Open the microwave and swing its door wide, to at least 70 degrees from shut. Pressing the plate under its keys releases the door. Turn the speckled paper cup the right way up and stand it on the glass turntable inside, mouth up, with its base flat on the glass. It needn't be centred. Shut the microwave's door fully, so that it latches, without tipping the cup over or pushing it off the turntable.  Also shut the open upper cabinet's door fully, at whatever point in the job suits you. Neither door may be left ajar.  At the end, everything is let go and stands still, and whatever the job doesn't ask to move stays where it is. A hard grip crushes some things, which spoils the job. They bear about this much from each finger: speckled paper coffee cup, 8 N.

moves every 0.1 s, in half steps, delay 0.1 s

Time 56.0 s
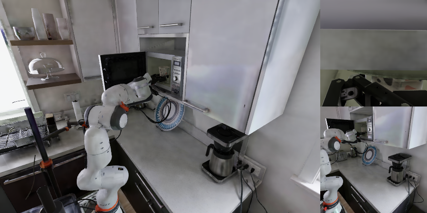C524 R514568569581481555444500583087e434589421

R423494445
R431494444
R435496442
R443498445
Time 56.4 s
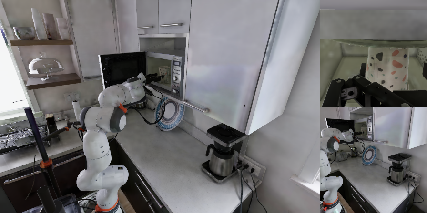C524 R503567564582481555444500583087e433588413

R447498450
R454498456
R469498469
R476498474
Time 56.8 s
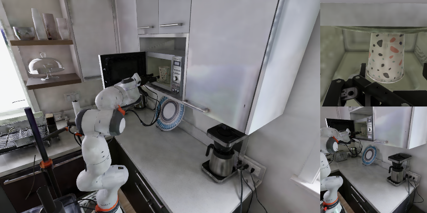C524 R496567557582482555444500583087e433587405

R480496480
R480496482
R480494484
R481494486
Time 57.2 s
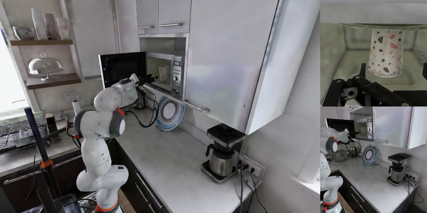C524 R493567555582482555444500583087e434587401

R483492485
R483492485
R487494489
R493494493
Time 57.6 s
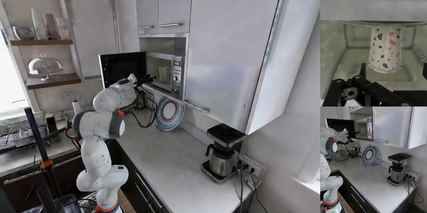C524 R490566553581482555444500583087e434587399

R497496494
R500496496
R500496498
R500494500
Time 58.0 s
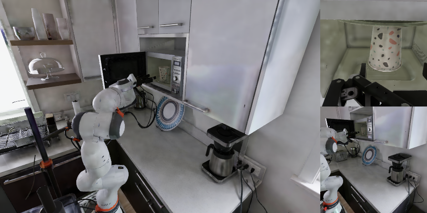C524 R489567552581482555444500583087e434587398

R500494500
R498494500
R500496500
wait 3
R479498486496496504460
R457498470493494509460
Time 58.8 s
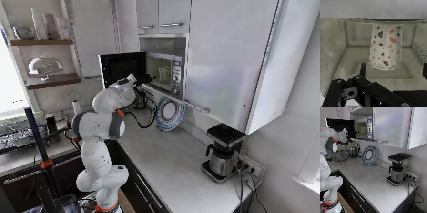C524 R489566552581481555444500583086e434587397

R436498454489492513460
R422500441485492517460
R418504433484492520460
R441508447487494515460
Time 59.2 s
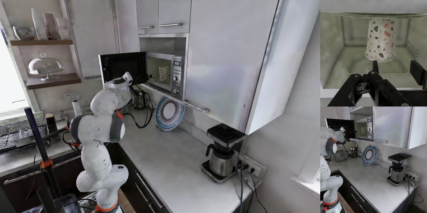C524 R480564547580487559440501580050e435587391

R441510447487494515460
R441514447485494517464
R429514444484492520474
R440510455487494515483
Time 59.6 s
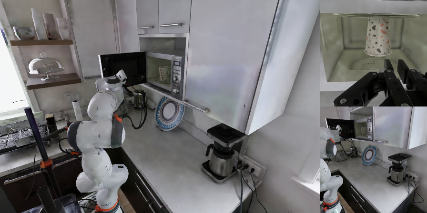C524 R471564539578496562438501578012e437589383

R438508453487494515493
R433510452485494515500
R423510449483492518500
R438508459487494515500
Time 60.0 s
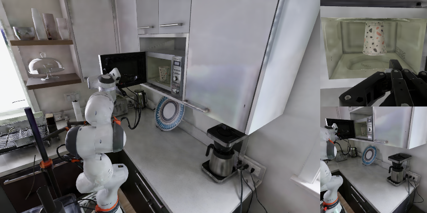C524 R461564533576504565435500576000e438591377

R434508460487494513500
R432510460485492515500
R420510457483492516500
R435508464487494513500
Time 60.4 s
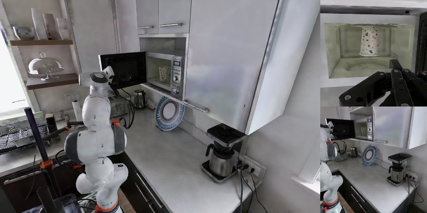C524 R451564526573512567432500574000e440592374

R431504466487494513500
R425504467485492513500
R415504465483492516500
R429498474487494513500
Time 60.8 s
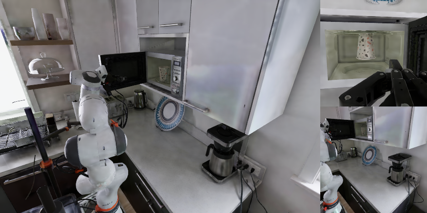C524 R441565520570519569430500571000e441593372

R426496477487494513500
R422496477485494513500
R409498474485492513500
R424496483487494511500
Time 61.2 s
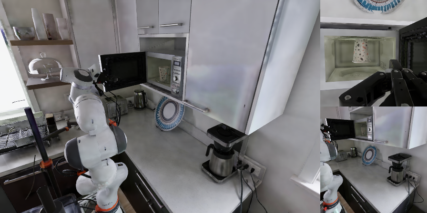C524 R431565514567525570428500569000e441593371

R421496487487494511500
R415498490485494513500
R402500487483494516500
R417498493485494513500
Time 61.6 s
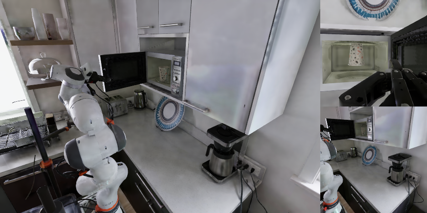C524 R420565510564531571426500567000e440593372

R412498506485494511500
R407498516485494511500
R400500523483494514500
R397500543485494511500
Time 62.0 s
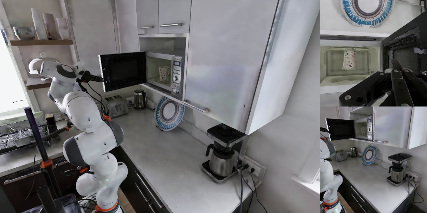C524 R409565508560536571424500565000e437591376

R401498563485494511500
R412500570487496511500
R417500580487496511500
R417500584489498511500
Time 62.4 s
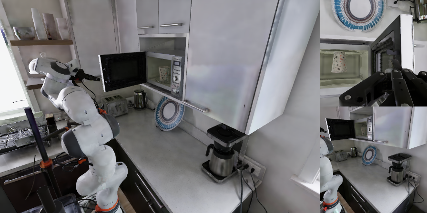C524 R397565513557540572422501562000e431588384

R423500579489498511500
R438500590489498509500
R453500601491498509500
R469500585491498509500
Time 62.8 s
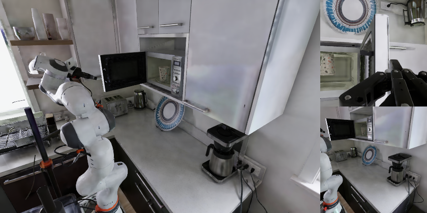C524 R389565523556543571421501561000e425587395

R502498584493498507500
R530496584495498507500
R548494560497498506500
R554494537497496506500
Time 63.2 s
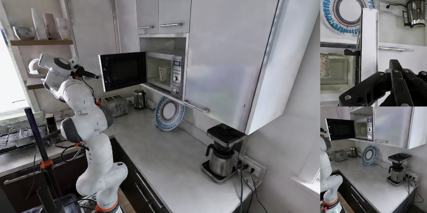C524 R390566533557544570422502562000e422586402

R548496502497494506500
R542498474497494506500
R548502452499494506500
R557506439499494506500
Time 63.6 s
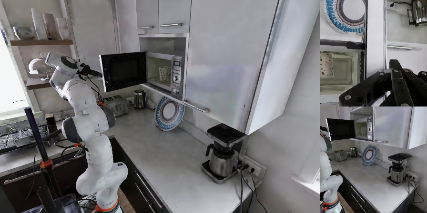C524 R399564533557545569423502563000e424586400

R546510452499494506500
R554514453498494504500
R558516457498492504500
R559516459498492504500
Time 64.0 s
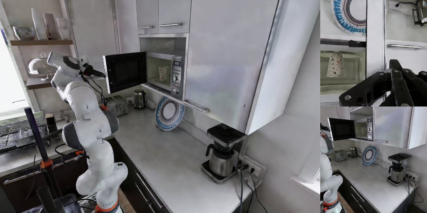C524 R408563524557545568423501564000e430587390

R565516458498494504500
R570514458498494504500
R572514457498494504500
R550514473498492504500
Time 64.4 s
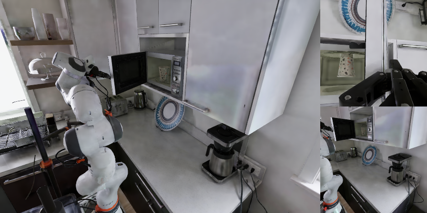C524 R419563517558545568424501564000e436589382

R552512475498492504500
R554512479498492504500
R566510476498494504500
R549508484500494504500
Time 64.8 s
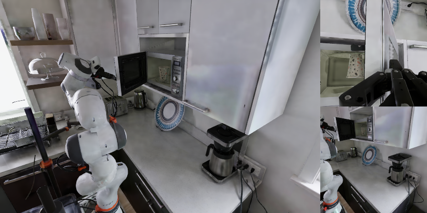C524 R430564512558546567424502564000e440592375

R553506485500494504500
R559504487500494504500
R571504488500494504500
R554502493502494502500
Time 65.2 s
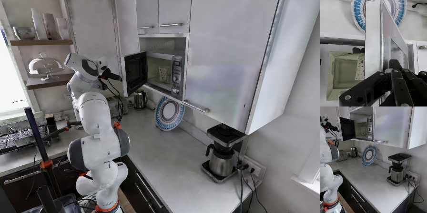C524 R440565508557547567424501565000e444595370

R558500495502494502500
R564498494
R576496495
R558494499
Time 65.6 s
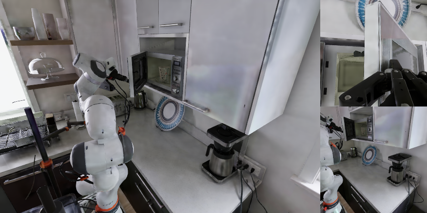C524 R451566506556548567423500564000e448598366

R564492502
R569490504
R581490507504498496500
R561490507
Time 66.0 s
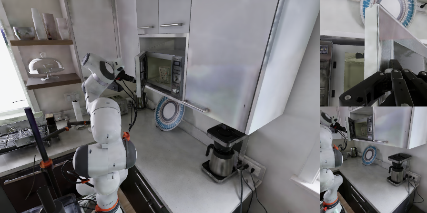C524 R462566504556549567423500564000e451600363

R565488508
R569488512
R582486515
R564486514
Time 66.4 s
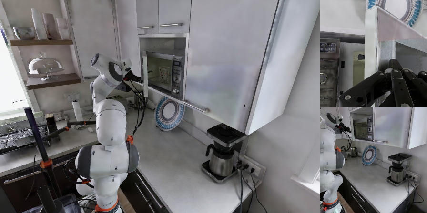C524 R473567505556549567423500564000e453602362

R566484516
R570480522504500498500
R581478525
R589474532
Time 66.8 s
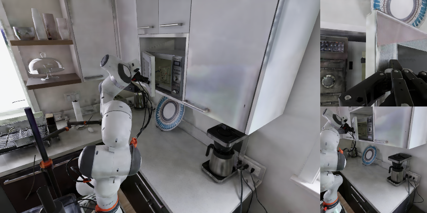C524 R484568506556549567424500564000e456603362

R594472540
R576468539
R574468546
R575464550504500496500
